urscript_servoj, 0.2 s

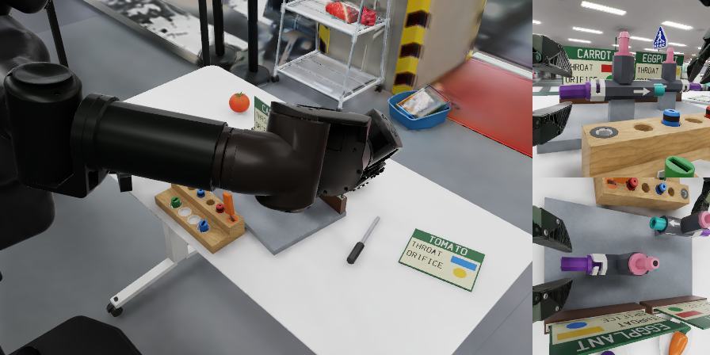R joints 93 -126 -69 -80 -44 10 48, 501 -226 90, 6 53 -85, 99 -13 -1, 36. L joints 2 44 -47 -104 -56 17 19, 442 97 78, 87 -48 -12, -13 1 -99, 35. Camera -183 -805 890, 53 56 -64, 73 -69 1
servoj([1.6279, -2.2023, -1.2120, -1.4006, -0.7723, 0.1660, 0.8300]) # right
rq_move(160) # right
servoj([0.0294, 0.7611, -0.8235, -1.8170, -0.9721, 0.2907, 0.3251]) # left
rq_move(162) # left

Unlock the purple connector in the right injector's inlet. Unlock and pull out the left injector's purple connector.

servoj([1.6408, -2.2181, -1.2119, -1.3877, -0.7732, 0.1610, 0.8225]) # right
servoj([0.0101, 0.7457, -0.8283, -1.7974, -0.9760, 0.2869, 0.3153]) # left
rq_move(159) # left
